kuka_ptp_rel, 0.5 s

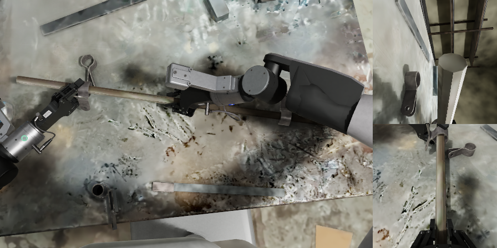R joints 69 50 -98 -100 57 17 21, 408 1 59, 17 74 -66, 97 -22 0, 20. L joints -25 71 65 -91 -142 17 -32, 459 220 77, 68 -72 -15, 9 -13 99, 36. Camera 139 -37 873, 24 1 -97, -10 -99 -4

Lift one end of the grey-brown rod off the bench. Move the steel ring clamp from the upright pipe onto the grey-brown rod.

R: PTP_REL {A1 -0.18, A2 -0.30, A3 -0.15, A4 0.23, A5 -0.09, A6 0.03, A7 -0.15}
R: GRIP(0.0)
L: PTP_REL {A1 8.49, A2 -10.68, A3 -5.30, A4 -8.74, A5 6.67, A6 -13.34, A7 10.12}
L: GRIP(0.0)
